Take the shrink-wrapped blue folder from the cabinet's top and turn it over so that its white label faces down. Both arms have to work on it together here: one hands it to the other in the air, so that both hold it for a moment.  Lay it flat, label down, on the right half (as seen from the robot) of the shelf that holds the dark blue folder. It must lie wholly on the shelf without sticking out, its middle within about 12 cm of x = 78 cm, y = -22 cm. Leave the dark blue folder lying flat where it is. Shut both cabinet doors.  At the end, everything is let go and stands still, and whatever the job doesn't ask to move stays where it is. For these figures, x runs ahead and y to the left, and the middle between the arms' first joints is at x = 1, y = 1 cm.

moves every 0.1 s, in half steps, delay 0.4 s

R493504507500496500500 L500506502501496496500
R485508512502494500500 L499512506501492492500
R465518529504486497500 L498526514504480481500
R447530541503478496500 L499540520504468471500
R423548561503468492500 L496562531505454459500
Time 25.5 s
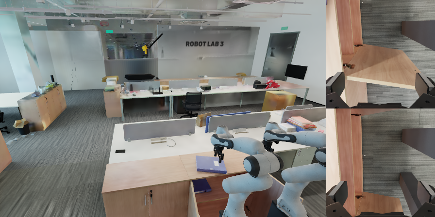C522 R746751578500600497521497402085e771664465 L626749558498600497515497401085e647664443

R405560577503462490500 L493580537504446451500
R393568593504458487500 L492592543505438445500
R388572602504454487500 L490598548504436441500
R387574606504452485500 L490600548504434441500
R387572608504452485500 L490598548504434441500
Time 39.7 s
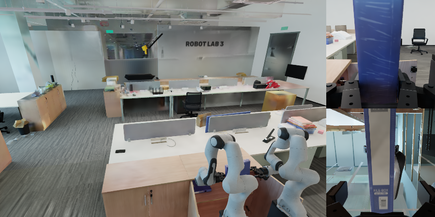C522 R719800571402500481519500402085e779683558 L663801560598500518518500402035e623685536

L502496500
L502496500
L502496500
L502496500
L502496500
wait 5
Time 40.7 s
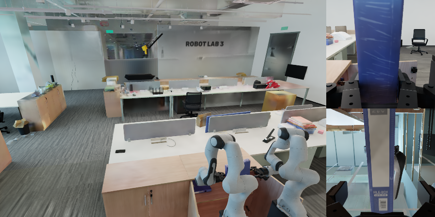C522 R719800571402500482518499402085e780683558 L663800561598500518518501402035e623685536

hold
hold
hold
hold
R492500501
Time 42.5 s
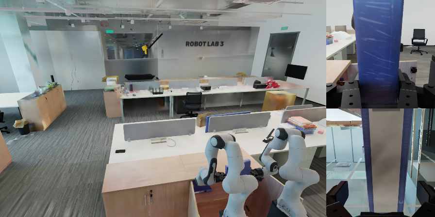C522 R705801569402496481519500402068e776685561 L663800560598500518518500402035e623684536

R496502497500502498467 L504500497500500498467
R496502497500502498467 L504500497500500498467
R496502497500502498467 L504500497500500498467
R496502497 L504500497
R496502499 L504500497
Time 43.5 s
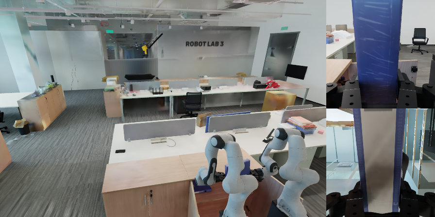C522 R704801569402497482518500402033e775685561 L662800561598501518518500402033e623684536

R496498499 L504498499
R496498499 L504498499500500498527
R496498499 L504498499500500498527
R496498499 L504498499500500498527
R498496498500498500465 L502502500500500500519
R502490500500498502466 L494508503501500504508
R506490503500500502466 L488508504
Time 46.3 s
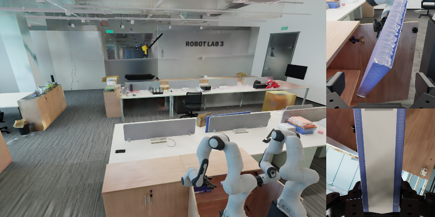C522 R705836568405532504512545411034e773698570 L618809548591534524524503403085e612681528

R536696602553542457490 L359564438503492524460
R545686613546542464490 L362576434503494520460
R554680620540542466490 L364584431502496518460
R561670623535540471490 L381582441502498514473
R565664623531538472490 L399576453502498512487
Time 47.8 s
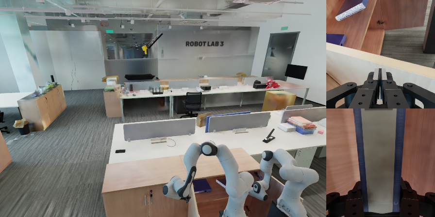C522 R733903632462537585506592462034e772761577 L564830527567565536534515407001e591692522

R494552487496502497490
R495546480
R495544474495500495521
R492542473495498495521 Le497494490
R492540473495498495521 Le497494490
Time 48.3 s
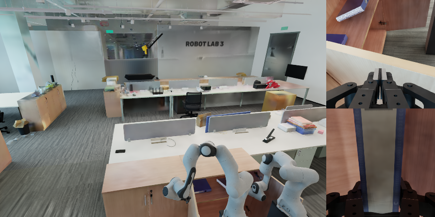C522 R734908637465537586505593462034e773767575 L563831527567564537535516408001e589693522

R493536477497498496516
R496528482 L500494498
R498518486 L500494498
R498514484 L500494498
R495512480 L502494498
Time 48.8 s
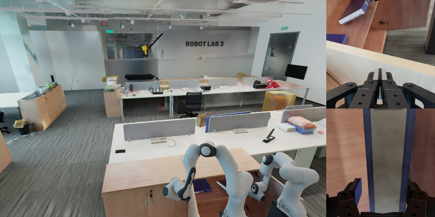C522 R733911636466538586507592462055e773770574 L563831528567564537535516408001e589693521

R495512476 L504494499
R495512478 L504492497
R495510480 L504492497
R496508482 L502494498
R496512482492500501530 L502496500
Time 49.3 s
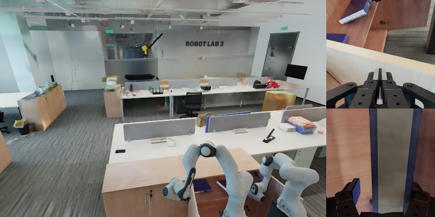C522 R734912636466538586508592462055e773771574 L563832528567564537535516408001e589693521

R498516484488500500530 L504498499
R500526486480500499529 L504500499
R503532492471502496516 L504500499
R506538497465502495500 L504500499
R509538507463504495500e486494504
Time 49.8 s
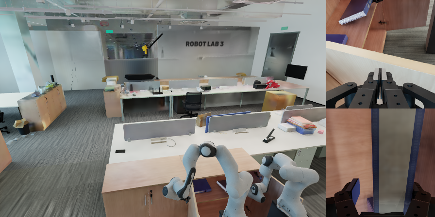C522 R733915633465542584509590458075e773772573 L563831528567564537535516408001e589692521

R510536515463506495500e478500503
R508538515461508495500
R506540501463508495500 Le497494490
R502542486463508495500 Le494494489
R498538470469506494500
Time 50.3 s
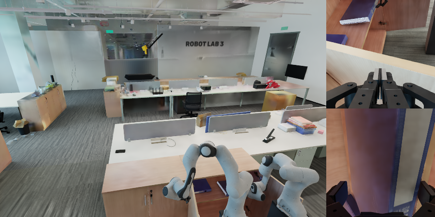C522 R733923629466559573514580442085e771772573 L563831527567564536535516408001e589692520

R497532462473506495500
R503526459477506495500
R512524456479508495500
R516518466483510496500
R515514474488510498500
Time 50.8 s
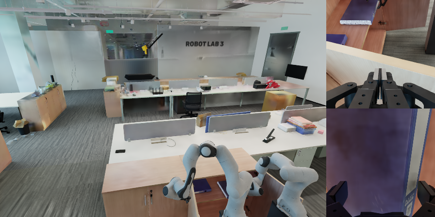C522 R734929627468574559517566426085e764772574 L564831528567564536535516408001e589692519

R506510483494510499500
R501506490498508500500
R490496497508508503500
R478486505519508506500 Le495498491
R470478520527506507500 Le494496489
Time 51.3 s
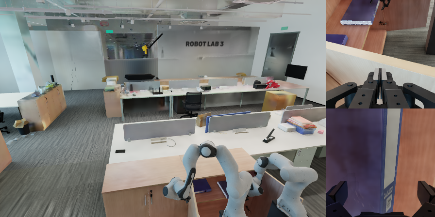C522 R735931622470579552518559421085e761772574 L564830528567564537535516408001e588691519

R470470534529504506500
R479466555525504503500
R485464569520504501500e503494504
R490466576516504502500e496496503
R490468578516504502500
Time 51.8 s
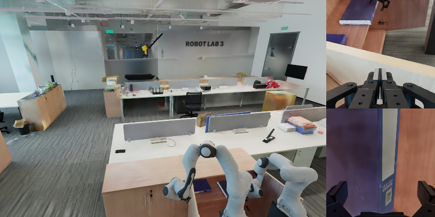C522 R731930622466572560514567427085e761773573 L564831527567564536535516408001e588691518

R491472572514502502500
R488476562513500504500
R486484546509500505500
R485488536505502505500
R485490522e443496495
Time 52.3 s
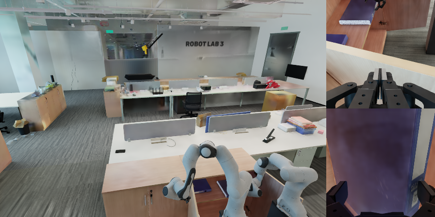C522 R729925634465564568513575436085e760773573 L563830528567564537535516408001e588691517

R488492516e467496496
R498492512502506502500
R506494511500508502500
R505494509500508502500
R501494508500506502500e490496501
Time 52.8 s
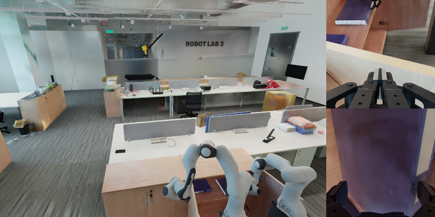C522 R727924639462561569514578439085e752773572 L563831528567564537535516408001e588691517

R495494507e494496501
R495494505
R497494506
R499494506
R499494506e506496503
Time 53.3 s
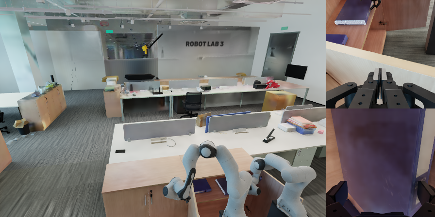C522 R728924640464561570512578438085e750773572 L564831528567564537535516408001e588691517

R499492508e511496505
R499492510
R500492512
R498490512
R498490512
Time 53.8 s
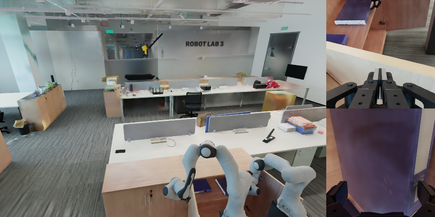C522 R728924639464562570512577438085e749773572 L564831528567564537535516408001e588691517

R498490512
R496492513
R496492513
R495492511
R495492511
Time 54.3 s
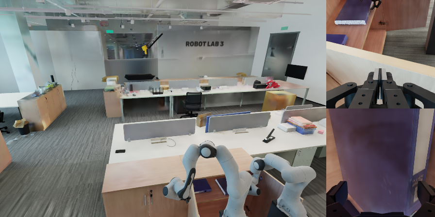C522 R728924639464562570511577437085e750773572 L564831528567564537535516408001e588691517

R495494509
R495494509
R497494506
R499496504
hold
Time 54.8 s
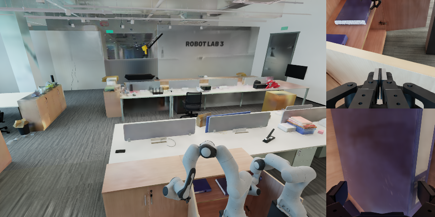C522 R728924640464561571511578438085e751773572 L564831528567564537535516408001e588691517

hold
hold
hold
hold
hold
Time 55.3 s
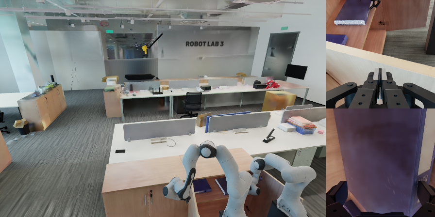C522 R728923641464560571511578439085e750773572 L564831528567564537535516408001e588691517

hold
hold
hold
hold
hold
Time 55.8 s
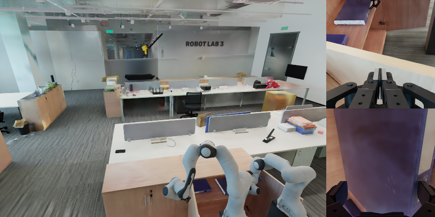C522 R727923641463561571512578439085e750772572 L564831528567564537535516408001e588691517

hold
R501490490
R502480482
R504454457
R506428439e548402544
R514392407496500503500e568360554
R521362386493498505500
R527332369485496512500
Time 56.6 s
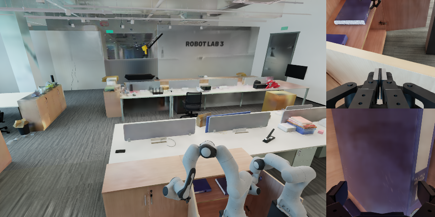C522 R728921638463562570511577438085e751767575 L564831528567564537535516408001e588691517

R532314359482494515500
R537304356478494517500e590288510
R540302358474494520500e588290490
R556302372473494524460
R572308386471494524460
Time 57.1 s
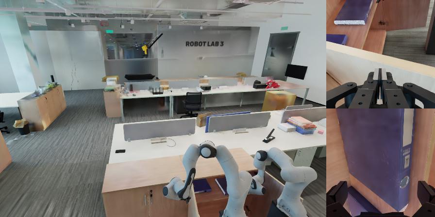C522 R732905620460566564509572432085e759747579 L564831528567564537535516408001e588691517

R597312407469496524460
R615318422469496524460
R624320431469496524460e563322399
R625322435471496524460e549332385
R627332439471496522472
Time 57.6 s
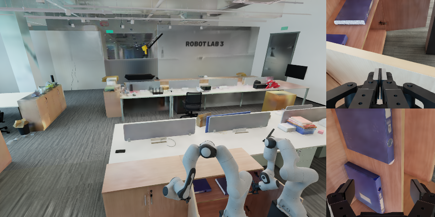C522 R743874595448571547505557418053e773714576 L564831528567564537535516408001e588691517

R625342441471496522487
R639368451475496522500
R652394458479498521500
R673430467481498521500
R688458473482498518500
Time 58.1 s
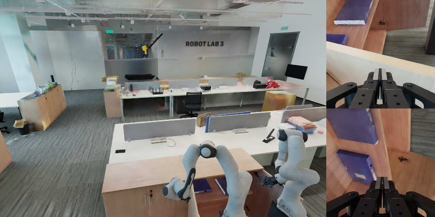C522 R769844581436572526502536407001e784687560 L564831528567564537535516408001e588691517

R690486489484496516499
R684506500486494514499
R653528512487492512499
R624544522489490511499
R582548523491490509499
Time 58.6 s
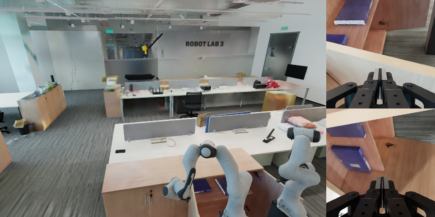C522 R805826573428568516498522402001e795680548 L564831528567564536535516408001e588691517

R554546523495490509499
R528536516497492506499
R515524510499494506499
R509514507501494506499
R505508505501494506499
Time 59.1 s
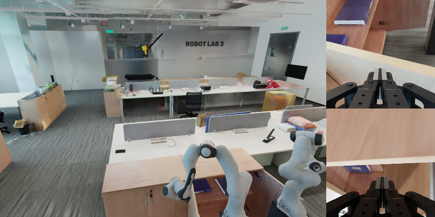C522 R824829575426566512499517401001e803687550 L564831528567564536535516408001e588691517

R505508505501494506499
R505508505501496506499e520516497
R506510503e520514497
R504510503
R502508502
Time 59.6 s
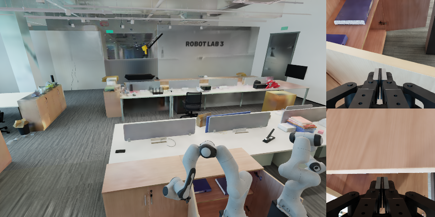C522 R825830576425565510500516401001e805691552 L564831528567564536535516408001e588691517

R500504500
hold
R496498503
R498496502
R498496500
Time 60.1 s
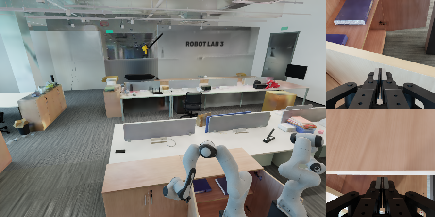C522 R826832576424564510500516401001e807693552 L564831528567564536535516408001e588691517

R500496500
R500496498
R500496498
R500496498
R500496500
R498506498 L502512500
R498518498 L502522500
R496546497 L504550499
R494574497 L506574501
R489600493 L509596505
R485614492 L511608509e450578505
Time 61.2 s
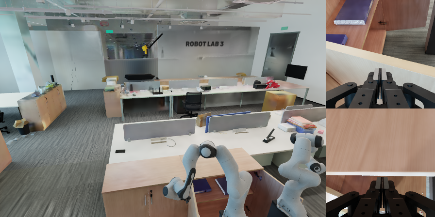C522 R826832577423564510501516401001e808694553 L564831527567564536535515408001e587692518

R490598497 L508588511506498499499e453564494
R488582500506504499499 L510572511508496499499
R484568502508504499499 L512554513510494499499
R478546501510506499499 L518532512510494501499
R471532498510506499499 L526518513508494501499
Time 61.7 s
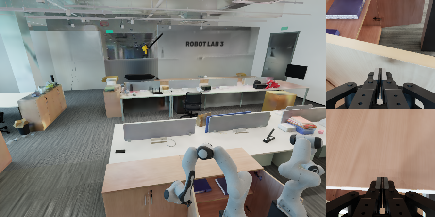C522 R823844573423564506503513401001e810699555 L567845525568566532533513406001e584699521

R463522495510506499499 L534508514510496501499
R456516490510508499499 L544500514510496501499e492478471
R444514485512508496499 L558498514512496500499e491472465
R433510483512508496499 L569494515516494500499
R417504481514508496499 L583484519518494500499
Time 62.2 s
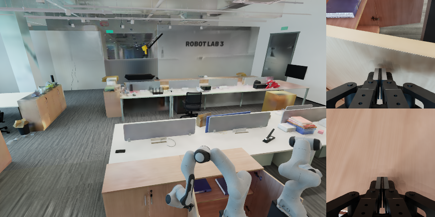C522 R819850571423564506504514401001e811704557 L571852524569564533532514406001e580705521

R403496481514508496499 L594480522520494501499
R422494486511506494499 L574478523516494502499e496458458
R416492489505510495499 L578478528512490498499e494460454
R414492491501514496499e477462493 L581476532512486496499
R427494496501514496499e481468492 L567474532510486497499
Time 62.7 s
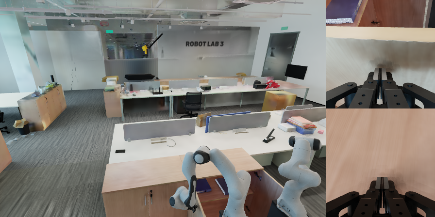C522 R809853568423563510502519402001e810703557 L582855524569562537532519407001e579704519

R417492497494522497499 L573474537503480492499
R411492498488530498499 L580474542496474488499e500470470
R431492499488526498499 L564474538497478490499e498472466
R426492502480530501499 L566474542488472483499
R422492506472536502499 L564474544483466478499
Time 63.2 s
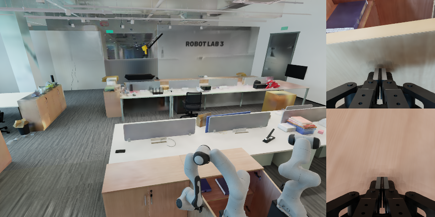C522 R794853565423563513498518402001e807699557 L596855526570559541536520409001e578702516

R415494513466542502499 L563474550476460475499
R407494514464544503499 L568474556474460473499
R404494519462544505499 L569476562472460469499
R404494523462544505499 L569476565472460469499
R409494528460546505499 L565478568471462467499
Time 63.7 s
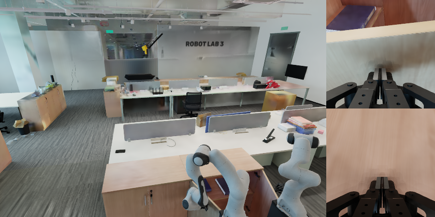C522 R781853566424562518481505402001e803697558 L609855531569556546551507414001e578702515

R411496530460546505499 L564482570471462467499
R414496536460546505499 L562484572471462467499
R416496539461544507499 L561486577469462468499
R419496543463544507499 L559488581470464470499
R421496547463544507499 L557490583470464470499
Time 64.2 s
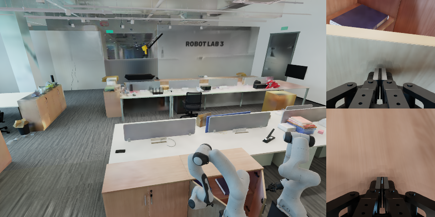C522 R761852572425562523455479413001e796696562 L622853540568552552569479431001e580702518

R444498534472534504499 L543490567479472479499
R447500539474532503499 L540492571479474479499
R450502551472536504499 L538494574479472477499
R462504547476532501499 L531494567481474480499
R457504558476532503499 L532496576481474480499
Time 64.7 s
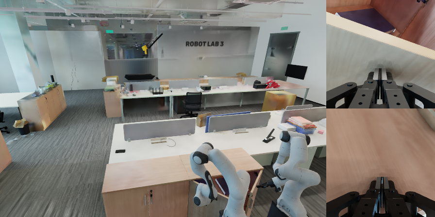C522 R746852580426562527440458431001e790696565 L632852551566551556575456452001e583703522

R452506567474534505499 L536496588479472479499
R458506560476532503499 L531498585481474480499
R456508566476532505499 L531498597481474478499
R459512570476532505499 L530498605481472476499
R466514561478530505499 L525498598483474478499
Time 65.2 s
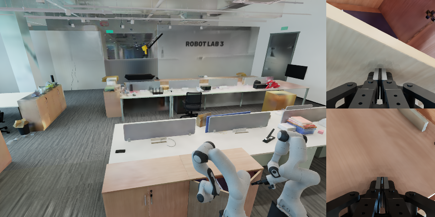C522 R738851588428562530433448447001e786696566 L637852559563551559575443468001e585703526

R467518559480528505499 L522498606483472480499
R469522559480528505499 L519500612483472478499
R477524543484524502499 L513500595488476483499
R479526541484522502499 L509500596488478483499
R479526541484522502499 L507500596490478483499
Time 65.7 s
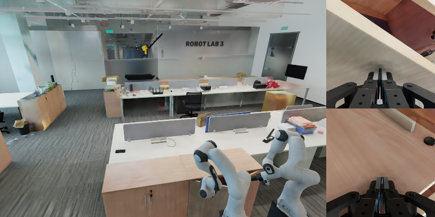C522 R730849600429563533429439464001e782696567 L643852572561551561571431486001e588704530

R483526539484522502499 L502498593490478485499
R483524539486520502499 L500496593490478485499
R484522532488518502499e480520517 L497494583492480489499
R488518528490514499499e480516513 L496492575492484489499
R490518519490512499499 L495488565495486493499
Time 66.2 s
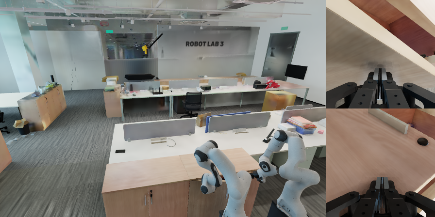C522 R727848609431563535428434476001e780696568 L645852585559550563565424500001e591706533

R494518513492512497499 L494486559497488492499
R497518508492510497499 L493484551499488494499
R497516508494510499499 L492482547499490494499
R497516506496510499499 L494484543499490496499e506494501
R497516506496508499499 L493484539499492496499e506494501
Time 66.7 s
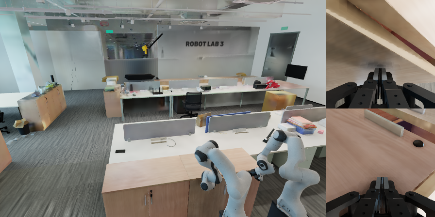C522 R724848614431563536429432482001e778697569 L645852594557551565561421508001e592707535

R499516504496508499499 L493484535502492498499
R498516502496508499499 L492484531502494498499
R500516498496508499499 L493484527502494498499
R501516494498508498499 L493486523502494498499
R504510485498506498499 L494486519502494498499
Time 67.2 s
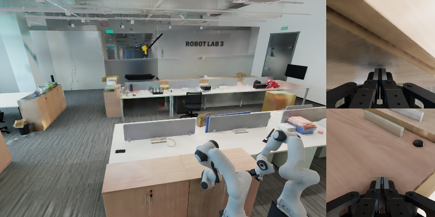C522 R724848614431563536429432483001e778697569 L646851596556551565560421510001e593707535

R509504475498506498499 L494486513502494498499
R519488459 L494480503502494498499
R527472442 L493474493502494498499
R537448431500504498540 L491462477
R545426427502504498540 L489448463
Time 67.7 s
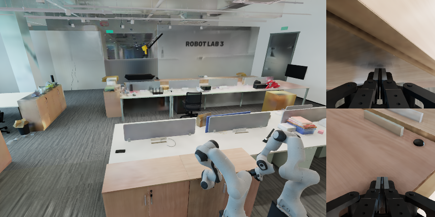C522 R724848613432563537428432485001e778696568 L645851597556551565560421510001e593707535

R540424436504502497540 L485442464504494499499
R536416437504502497540 L479418450504496499540
R532412435504500499540 L478398440506496501540
R523426443502498500540 L480396444506498501540
R518442451500498500534 L485402449506498501540
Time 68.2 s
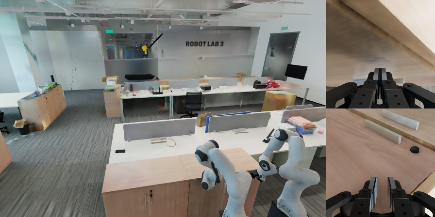C522 R729843606433564537428432488027e779691564 L646850593556551565559420512001e592704533

R511458462500498502522 L489416461506500501540
R506470469498498502510 L494430471506500499540
R502478471 L495442478506500497536
R503482473 L498450484506500497524
R501484476 L496454486504500497513e517460474
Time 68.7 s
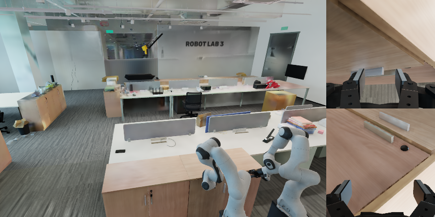C522 R734833600434565538426434486085e779680556 L643839583554552566560421513055e593694527

R501484478 L496454486
R501484480 L496454486
R502484482 L496454486
R502484482 L496458488
R504486483 L497462492505500495500
